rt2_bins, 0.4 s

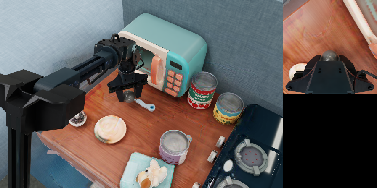R 375 108 47, -1 0 -100, 85 -53 -1, 34. Camera 67 -192 600, 47 39 -79, 64 -77 0

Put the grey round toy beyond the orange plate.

0 125 138 109 128 129 129 255
